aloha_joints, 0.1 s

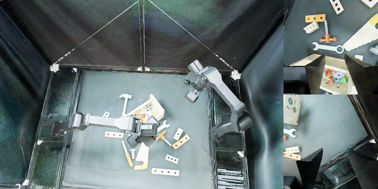R joints -61 82 82 -82 0 -19, 213 -312 192, 12 8 -99, 80 -59 5, 53. L joints 0 130 127 -66 -7 48, -21 -60 135, 9 -36 -93, -61 71 -34, 40. Camera -302 -70 1373, 38 4 -92, 4 -100 -3
[0.005, 2.262, 2.212, -1.156, -0.120, 0.831, 0.46, -1.057, 1.425, 1.426, -1.427, 0.003, -0.326, 0.61]

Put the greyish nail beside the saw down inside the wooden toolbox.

[-0.146, 2.364, 2.196, -1.335, -0.179, 1.052, 0.47, -1.057, 1.425, 1.426, -1.427, 0.003, -0.326, 0.61]
